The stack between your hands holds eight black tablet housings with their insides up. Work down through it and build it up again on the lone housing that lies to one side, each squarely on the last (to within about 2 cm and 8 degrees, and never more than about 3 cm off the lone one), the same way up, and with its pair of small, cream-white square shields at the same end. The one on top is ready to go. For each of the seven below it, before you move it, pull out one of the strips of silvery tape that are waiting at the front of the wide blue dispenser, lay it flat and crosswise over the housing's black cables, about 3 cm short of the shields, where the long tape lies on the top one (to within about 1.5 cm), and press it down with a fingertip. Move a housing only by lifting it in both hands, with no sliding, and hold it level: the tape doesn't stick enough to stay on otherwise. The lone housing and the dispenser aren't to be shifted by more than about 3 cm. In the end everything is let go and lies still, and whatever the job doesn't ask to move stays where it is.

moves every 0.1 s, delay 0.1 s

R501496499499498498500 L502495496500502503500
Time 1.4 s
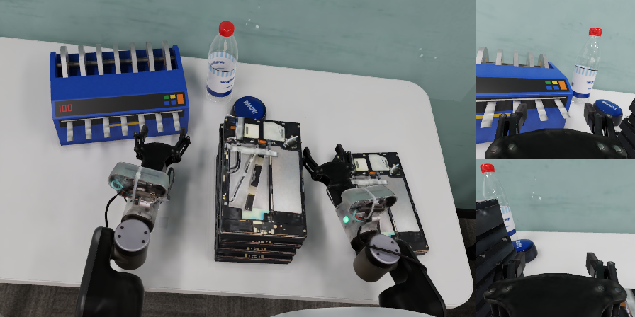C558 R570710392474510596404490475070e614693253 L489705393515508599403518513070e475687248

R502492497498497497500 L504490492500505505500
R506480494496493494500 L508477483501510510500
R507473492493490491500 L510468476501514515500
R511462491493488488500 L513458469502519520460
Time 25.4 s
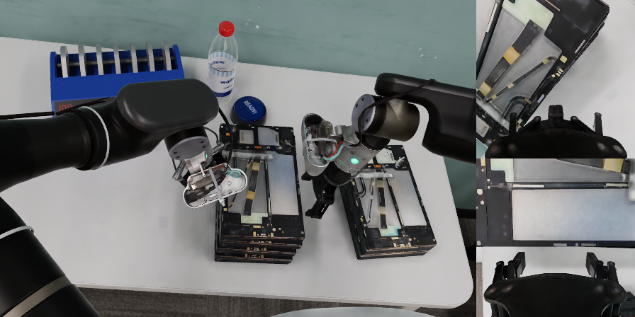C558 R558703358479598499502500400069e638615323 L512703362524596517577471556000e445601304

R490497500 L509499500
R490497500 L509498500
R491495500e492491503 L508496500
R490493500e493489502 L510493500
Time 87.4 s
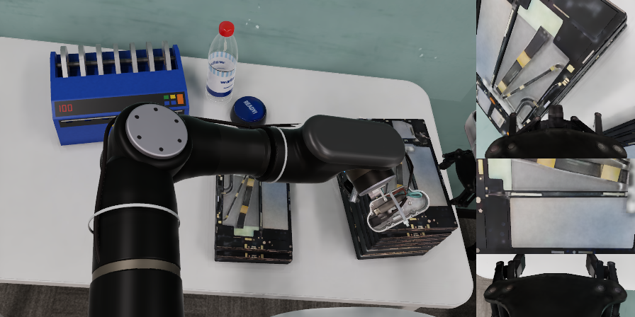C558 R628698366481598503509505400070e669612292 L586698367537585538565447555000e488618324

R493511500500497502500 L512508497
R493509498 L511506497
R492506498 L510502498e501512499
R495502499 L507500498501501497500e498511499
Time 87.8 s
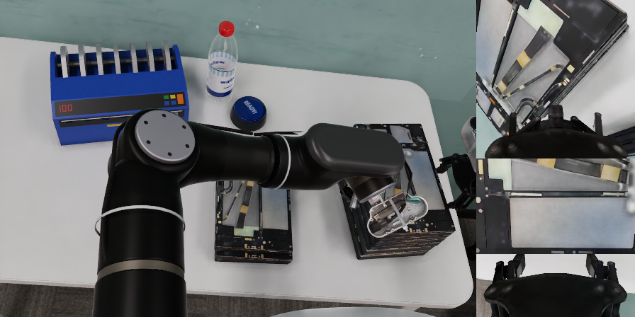C558 R629702366481598503510505401070e668613293 L587702367536585539565447555000e489620324

R497501499 L505500497500501497500
R502500499 L501501497
R507499499 L496502497
R508500499 L494502497
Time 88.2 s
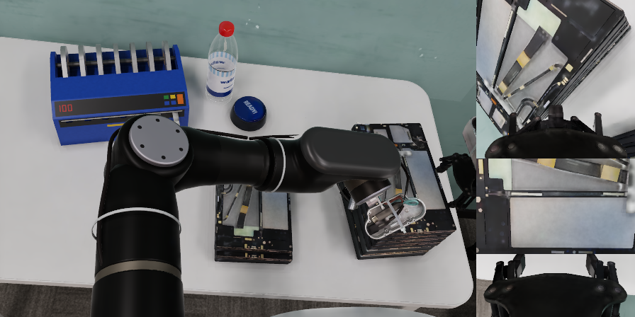C558 R630702366479598502512505401070e669613293 L587703366539583539564445554000e487623323

R508500500 L493501499
R504500499 L497500500e495506499
R502500499 Le497506499
hold
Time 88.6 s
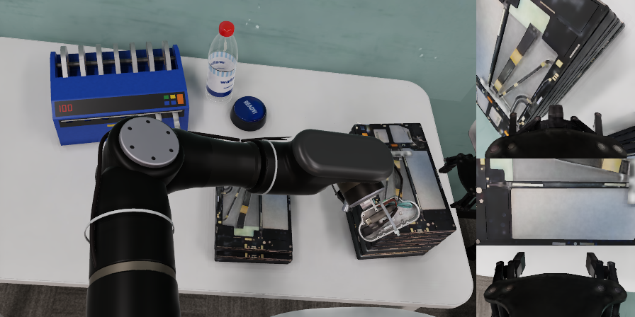C558 R631703366479598502511505401070e669613292 L585703366539583539564445554000e485624323

hold
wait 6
R500496500 L492497501
R500492500 L483494501500499500500
R500485501 L464490503502496499500
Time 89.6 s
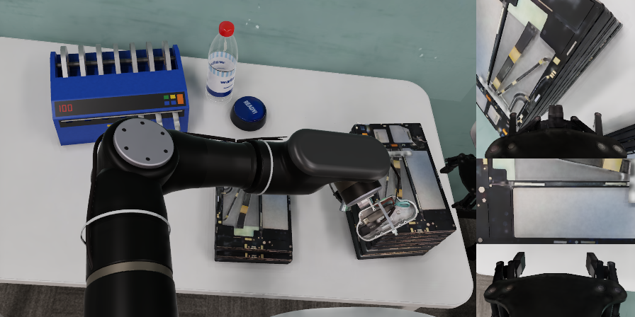C558 R632702366479598502511504401070e669613292 L583703366539584539564445554000e482624322

R499478501 L449488504503494498500
R499479502 L436491507504492498500
R499482502 L431493508505490498500
R499490501 L428497508505488498530
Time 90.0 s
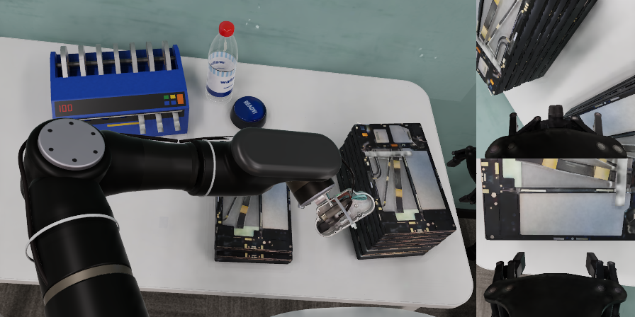C558 R632694366479598502511504401070e669612290 L560699369536580547556441558000e463621317

R499495502 L429499507506486498530e447506468
L428501507506485497523e450509463
L429503505505486496506
L430506508506484497500
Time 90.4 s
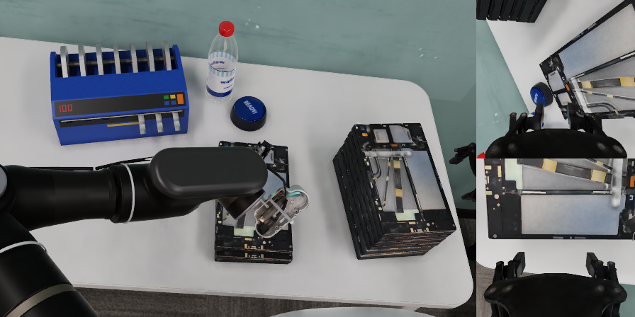C558 R632693366479598502511504401070e670611290 L530697373528574562541433562029e443622303

L432510509507481496500
L437519511509477495500
L439525513510473495500
L444530514510473495500
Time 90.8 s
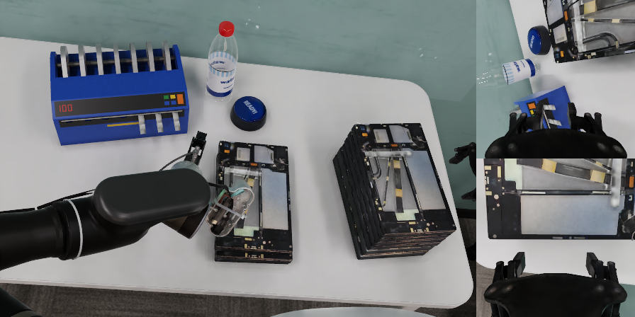C558 R632693366479598502511505401070e670611290 L502701378510562578517422560029e433627291

L445530517510473495500e504544486
L459526517507479496500e508539490
L471522517504485496500
L486511514503493498500
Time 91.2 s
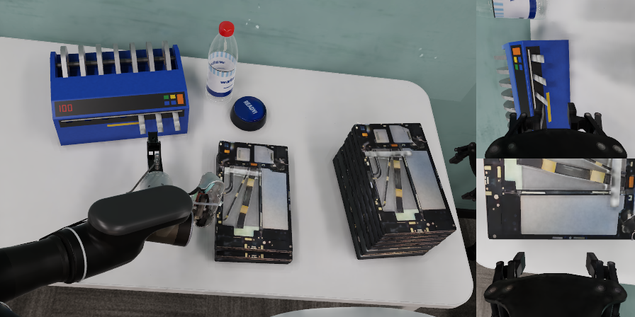C558 R632693366479598502511505401070e670611290 L482711385486551585493414551029e434641286

L493506510
L500502505
hold
hold
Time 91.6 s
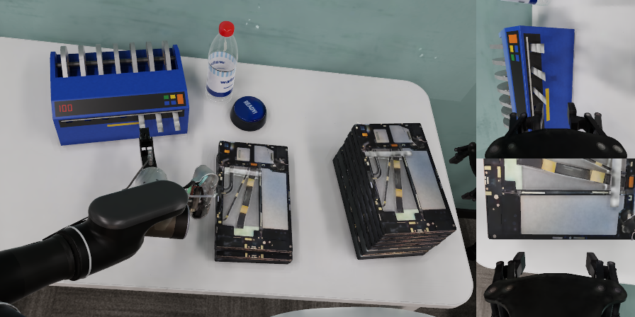C558 R632693366479598502511505401070e670611290 L479713388483550585490413549029e436644287

hold
hold
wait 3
L499500503
L499500506
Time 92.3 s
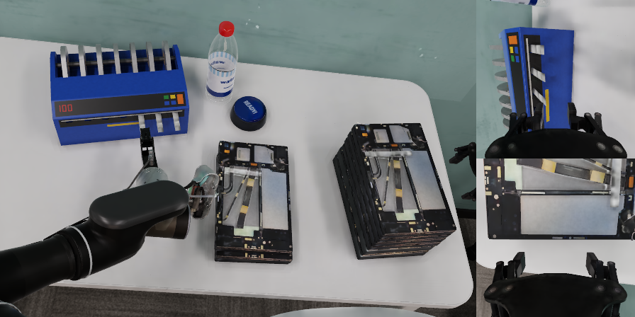C558 R632693366479598502511505401070e670611290 L479713388483550585490413549029e436645287

L498499514
L497499520
L496498520
L496498517
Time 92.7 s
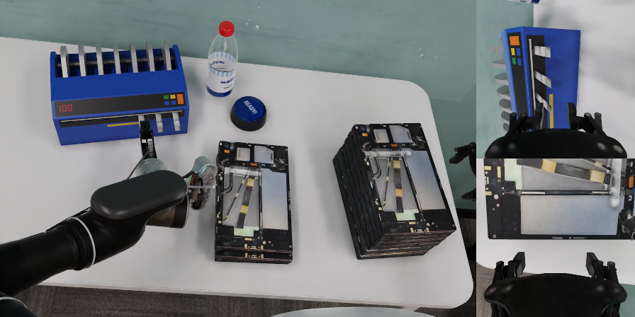C558 R632693366479598502511505401070e670611290 L478714394483550585490413549029e437645289

L498499510500500500471
L498499505500500500471
L499500502500500500483
hold
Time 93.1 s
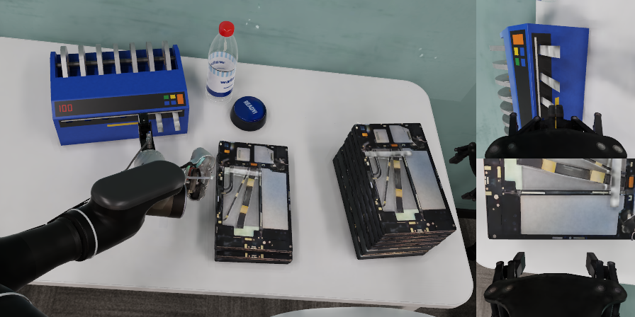C558 R632693366479598502511505401070e670611290 L477713397483550585490413549001e439645291

L501499500
L501499499
L502499494
L502500488
